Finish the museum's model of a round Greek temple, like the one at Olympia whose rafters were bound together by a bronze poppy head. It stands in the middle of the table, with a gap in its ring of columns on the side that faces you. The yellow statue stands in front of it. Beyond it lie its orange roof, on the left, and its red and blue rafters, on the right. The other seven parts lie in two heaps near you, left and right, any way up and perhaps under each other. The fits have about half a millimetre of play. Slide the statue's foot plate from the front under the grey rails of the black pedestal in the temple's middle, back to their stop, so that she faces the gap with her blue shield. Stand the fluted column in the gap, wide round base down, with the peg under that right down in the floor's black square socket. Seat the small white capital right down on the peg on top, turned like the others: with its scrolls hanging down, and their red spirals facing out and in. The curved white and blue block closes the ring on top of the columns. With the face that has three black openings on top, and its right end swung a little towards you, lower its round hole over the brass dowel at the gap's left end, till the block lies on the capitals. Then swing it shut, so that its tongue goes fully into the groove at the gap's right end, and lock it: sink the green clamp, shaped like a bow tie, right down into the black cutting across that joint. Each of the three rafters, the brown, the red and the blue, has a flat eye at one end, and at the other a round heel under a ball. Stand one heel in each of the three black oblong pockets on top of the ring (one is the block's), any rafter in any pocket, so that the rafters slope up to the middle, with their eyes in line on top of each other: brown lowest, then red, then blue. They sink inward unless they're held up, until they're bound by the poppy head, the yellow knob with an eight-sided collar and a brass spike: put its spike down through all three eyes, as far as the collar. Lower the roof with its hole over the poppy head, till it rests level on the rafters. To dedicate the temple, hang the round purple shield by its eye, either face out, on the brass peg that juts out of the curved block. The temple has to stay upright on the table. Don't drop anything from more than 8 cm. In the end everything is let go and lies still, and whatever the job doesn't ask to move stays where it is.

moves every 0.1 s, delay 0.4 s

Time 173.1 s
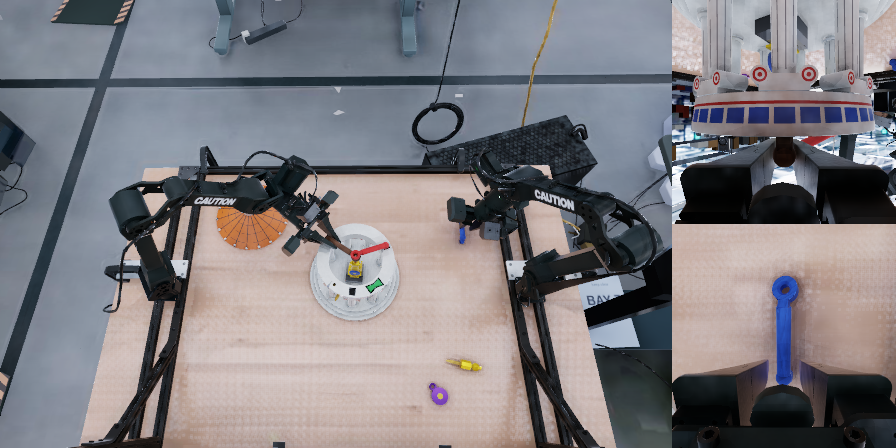C566 R587753363473596498596527493026 L501724340576536445559499581013

R499505500
R498505500
R498505500
R499505500
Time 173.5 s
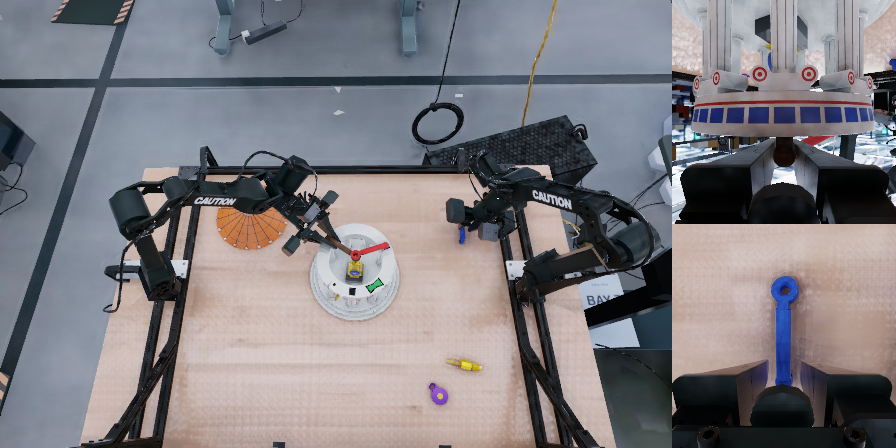C566 R586755363473596498596527493026 L501724340576536445559499581013

R499505500
R499505500
R499503500
hold
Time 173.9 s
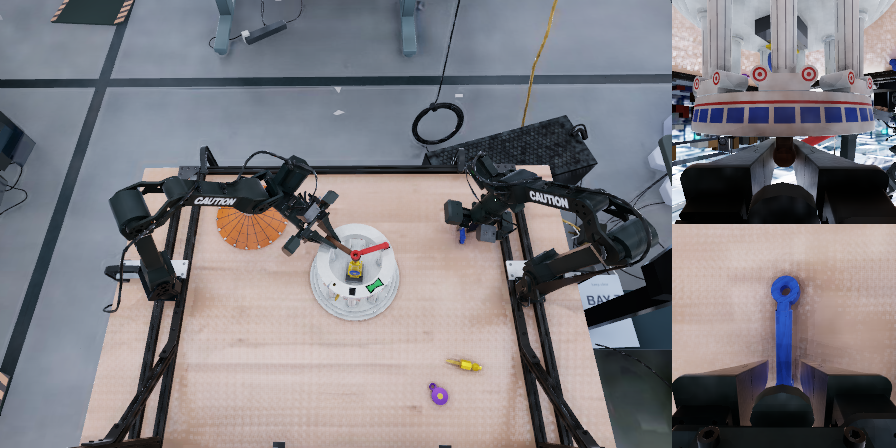C566 R586757363473596498596527493026 L501724340576536445559499581013

hold
R500500501501499500474
R500501500500499500474
R500501500500500500485
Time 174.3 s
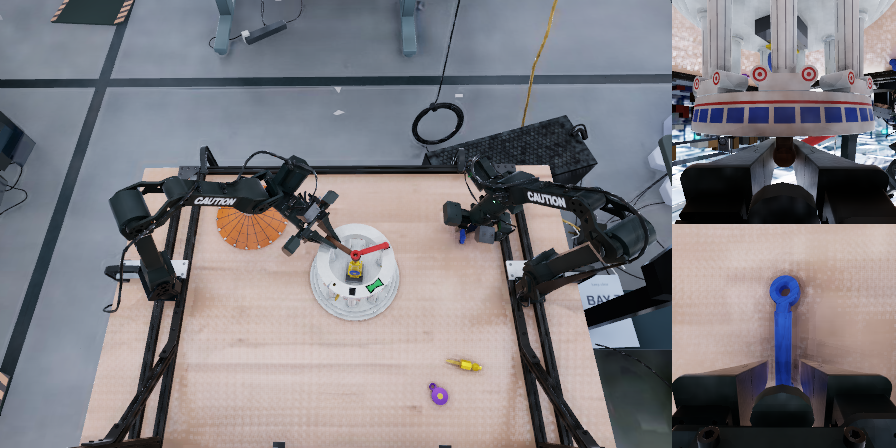C566 R586758363473596498596527493026 L501724340576536445559499581013

R499500500500500500488
R500500500500500500488
R500500500500500500488
hold
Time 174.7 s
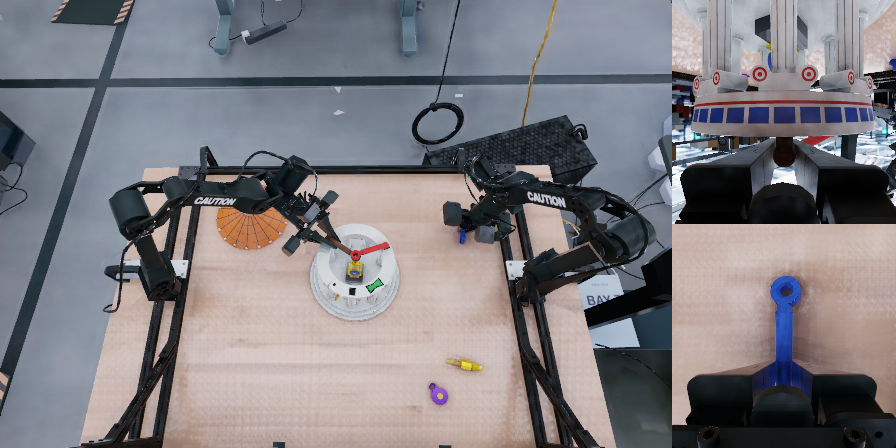C566 R586758363473596498596527493013 L501724340576536445559499581013

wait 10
R500494500
R500488500
R499484500
R499483501
R499484501
R499490501
R496491499
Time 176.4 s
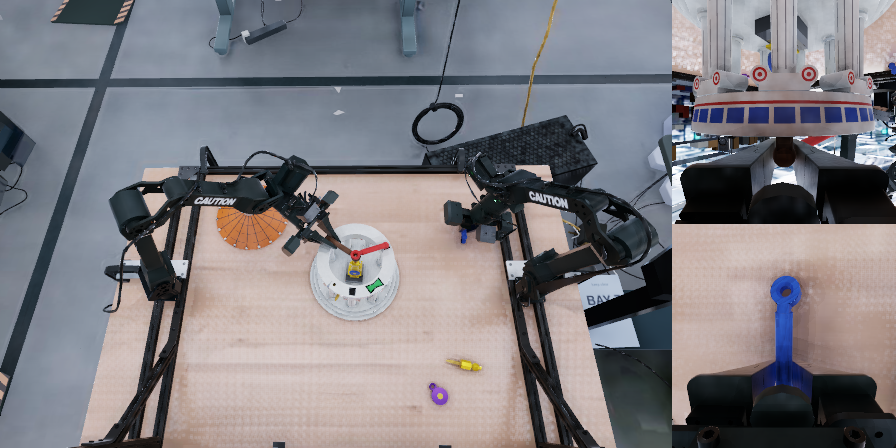C566 R586755363474596497596526493013 L501724340576536445559499581013

R493489497501500498490
R492487497
R492487497500500498490
R492487497500500498490
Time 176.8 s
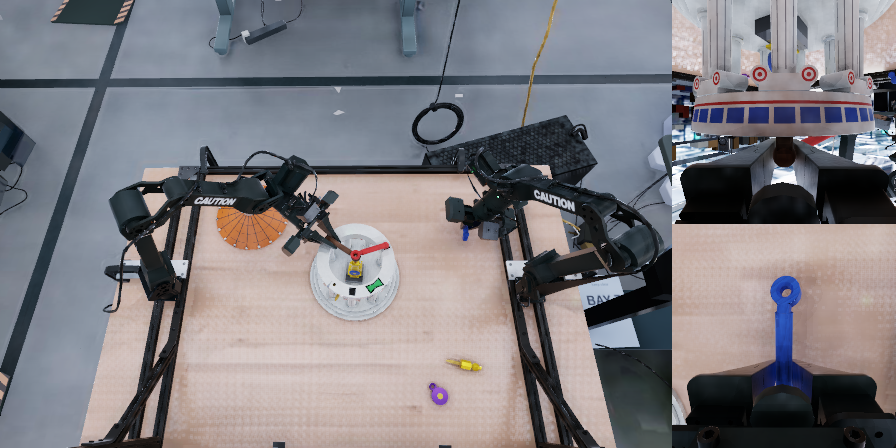C566 R585751363473596498596526493013 L501724340576536445559499581013

R491487496
R492487497501501498490
R490489496
R489491495501500498490
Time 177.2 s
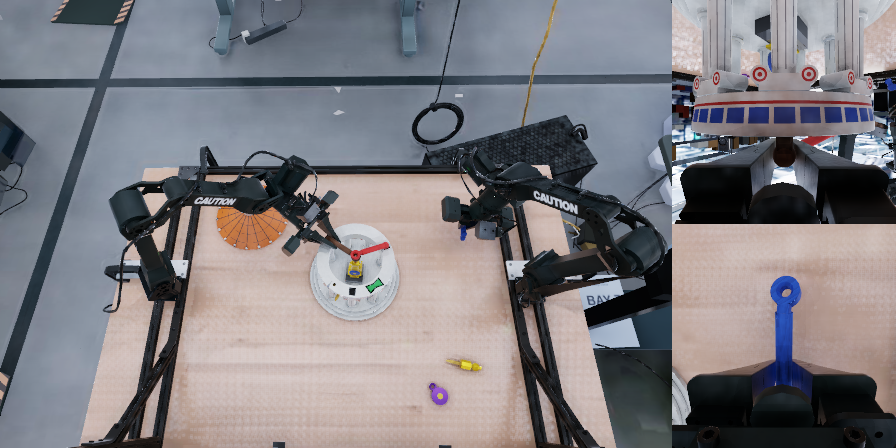C566 R582746361477597497597523494013 L501724340576536445559499581013

R488493494501500498490
R489493494502500497490
R489493494502500497490
R488492495
